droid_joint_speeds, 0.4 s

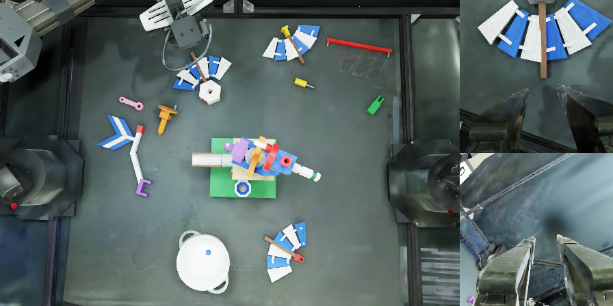R joints 49 -16 34 -122 47 61, -235 -86 388, -19 97 16, 45 -6 89, 20. L joints 49 34 -17 165 -80 -64, 329 111 58, -22 -12 -97, -43 90 -1, 30. Camera 2 -4 694, 9 2 -100, 1 -100 -2

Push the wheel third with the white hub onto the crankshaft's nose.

[0.00, 0.00, 0.00, 0.00, 0.00, 0.00, 0.66, -0.02, 0.05, 0.06, -0.01, 0.10, 0.01, 0.51]
